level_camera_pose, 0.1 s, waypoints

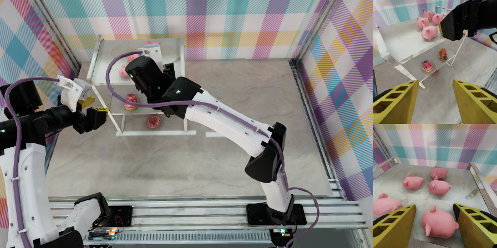R -110 509 487, -20 40 89, 97 -1 22, 67. L -263 522 363, 53 51 67, 79 -1 -62, 58. Camera 854, -1 87 50, 100 1 0
R473627372480540589597499522067 L434631341553551567579499438058

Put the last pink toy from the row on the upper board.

R475616366478524595598503522067 L434631341553552567579499438059
